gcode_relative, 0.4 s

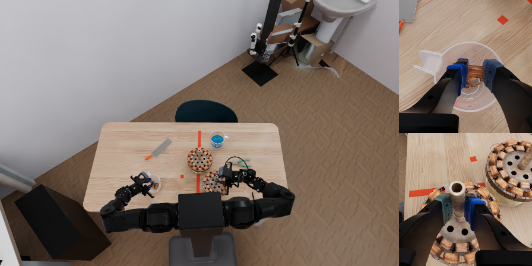R 226 -93 171, 20 79 -58, 97 -24 1, 14. L 250 259 117, 55 -53 -64, -70 -72 0, 18. Camera -161 -8 1370, 48 -1 -88, -6 -100 -2

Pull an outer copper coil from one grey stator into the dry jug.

T1 G91 G1 X0.3 Y0.0 Z0.0 A0.0 B-0.3 C-0.1 S0.0
T2 G91 G1 X0.3 Y3.8 Z-9.2 A0.0 B0.0 C0.0 S0.0
